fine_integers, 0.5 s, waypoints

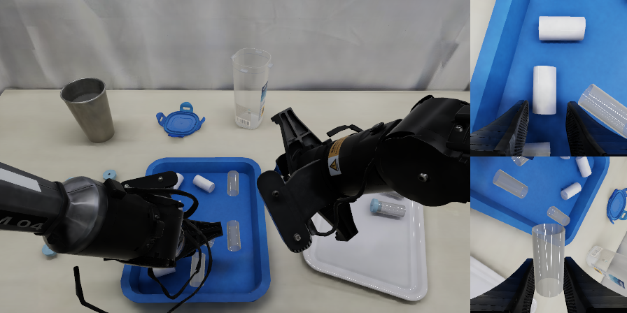R 292 -83 166, 49 34 -81, 65 47 59, 22. L 271 92 30, 41 12 -90, 26 -97 -1, 31. Camera 19 -16 506, 68 0 -73, 1 -100 1
29152,-8330,16608,12478,24300,7896,2169,27075,9187,2989,-29715,-3852,-6696,3084

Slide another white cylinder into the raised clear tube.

29152,-8330,16605,12460,24306,7892,0,27153,9415,1960,-29774,-3940,-6600,3062
